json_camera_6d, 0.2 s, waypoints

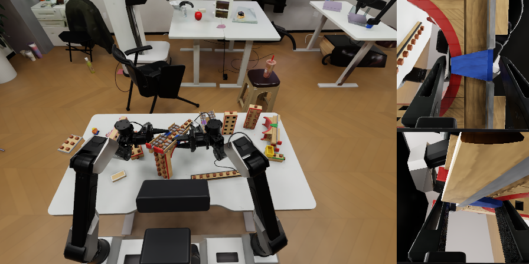R -101 47 781, -99 9 -6, 1 64 77, 43. L -142 21 812, 99 -8 10, 0 -80 -60, 54. Camera 804, 1 -63 -78
{"right": {"position": [-0.101, 0.047, 0.781], "rotation": [-0.107, -0.766, 0.634, 0.012, 0.637, 0.771], "gripper": 0.043}, "left": {"position": [-0.142, 0.021, 0.812], "rotation": [-0.125, -0.597, 0.792, -0.002, -0.799, -0.602], "gripper": 0.054}}

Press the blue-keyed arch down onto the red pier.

{"right": {"position": [-0.100, 0.046, 0.781], "rotation": [-0.106, -0.767, 0.633, 0.008, 0.635, 0.772], "gripper": 0.000}, "left": {"position": [-0.135, 0.021, 0.814], "rotation": [-0.125, -0.593, 0.795, 0.000, -0.802, -0.598], "gripper": 0.013}}
